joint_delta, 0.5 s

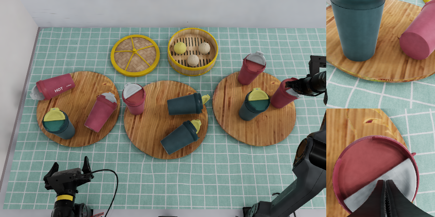R joints -27 114 -100 11 64 -25, 439 -470 158, 36 -3 -93, -8 -100 0, 0. L joints 7 -2 2 2 28 -7, 164 332 104, 90 15 -40, 20 -98 7, 100. Camera 6 1 969, 39 2 -92, 2 -100 -1

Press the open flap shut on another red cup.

R560509407470564583500
